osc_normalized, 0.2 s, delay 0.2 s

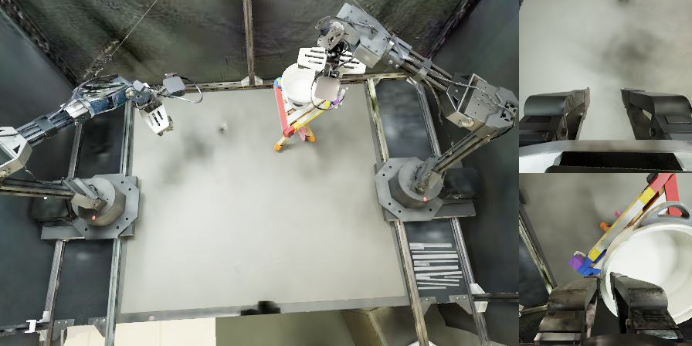R 207 -186 302, 0 -1 -100, 25 97 -1, 8. L 213 257 147, 11 -23 -97, -89 -46 1, 30. Camera -283 1 1022, 34 -1 -94, -5 -100 -1

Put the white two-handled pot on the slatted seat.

[-0.003, 0.002, 0.002, 0.000, 0.000, 0.000, 1.00, 0.000, 0.000, 0.000, 0.000, 0.000, 0.000, 0.10]
